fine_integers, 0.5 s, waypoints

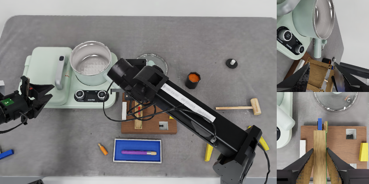R 330 -5 191, 43 0 -90, 1 -100 0, 18. L 298 267 242, 67 -55 -50, 39 -31 87, 32. Camera 8 12 849, 44 -2 -90, 1 -100 3
33024,-526,19051,-30612,-190,-6998,1787,29832,26737,24168,19287,9160,5228,3159

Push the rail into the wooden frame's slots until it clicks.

32769,-737,19156,-30295,-189,-8612,0,29795,26728,24187,19297,9162,5242,3172
